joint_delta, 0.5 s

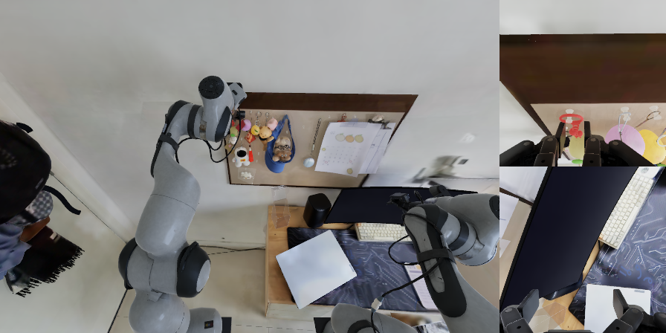R joints -17 -50 -15 -144 4 120 34, 356 -494 449, 49 1 -87, -79 -42 -45, 90. L joints 7 4 -22 -73 10 120 -12, 698 166 679, 70 -5 -71, -7 -100 0, 26. Camera -63 75 1153, 70 1 -71, 0 -100 -2

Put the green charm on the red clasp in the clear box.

L500500499499506500491474
